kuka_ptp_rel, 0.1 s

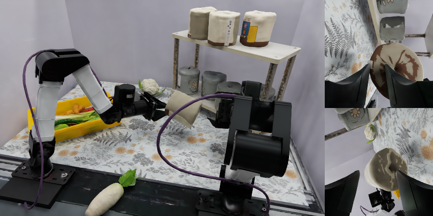R joints -7 54 23 3 -28 87, 299 -232 162, 83 36 -43, -47 1 -88, 74. L joints -43 110 39 60 0 -83, 335 -49 114, 73 -66 -19, 4 -23 97, 31. Camera -446 -198 597, 84 18 -52, 21 -98 0

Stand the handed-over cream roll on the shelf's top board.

R: PTP_REL {A1 1.92, A2 1.92, A3 -0.04, A4 2.62, A5 1.23, A6 1.32}
R: GRIP(73.9)
L: PTP_REL {A1 -0.07, A2 0.17, A3 0.03, A4 0.16, A5 0.04, A6 -0.31}
L: GRIP(0.0)
